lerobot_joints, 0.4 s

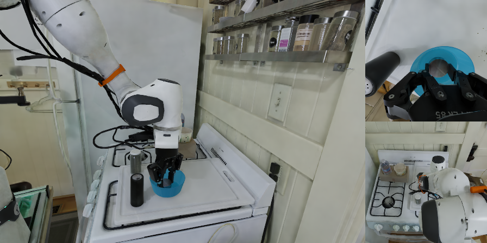R joints 5 3 -11 -143 0 146 63, 467 -51 92, 0 0 -100, 94 34 0, 44. Camera 246 -548 498, 46 83 -32, 88 -46 6
{"j1.pos": 5.3, "j2.pos": 3.0, "j3.pos": -11.4, "j4.pos": -143.3, "j5.pos": 0.5, "j6.pos": 146.0, "j7.pos": 62.8, "grip.pos": 51}

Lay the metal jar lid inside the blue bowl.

{"j1.pos": 5.0, "j2.pos": 3.9, "j3.pos": -11.4, "j4.pos": -142.3, "j5.pos": 0.5, "j6.pos": 145.8, "j7.pos": 62.5, "grip.pos": 4}
